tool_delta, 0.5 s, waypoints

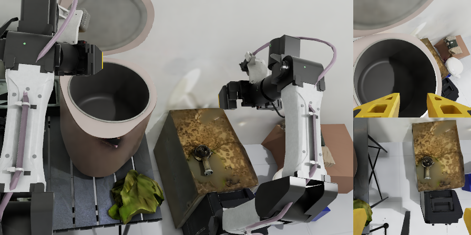R 344 595 604, -8 89 45, 98 -1 21, 94. L -49 530 574, 47 56 68, 86 -44 -24, 25. Camera 895, 21 74 64, 96 -27 0

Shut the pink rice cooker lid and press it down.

R500500500500500500501 L574474481481521491488
